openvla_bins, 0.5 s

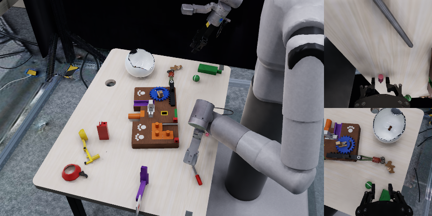R 138 -261 1400, -49 64 59, -11 -72 69, 34. L 176 89 1245, 21 28 94, -91 -30 30, 28. Camera 984, 0 -69 -72

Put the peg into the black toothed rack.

128 128 128 128 128 128 123 128 130 132 127 126 129 0
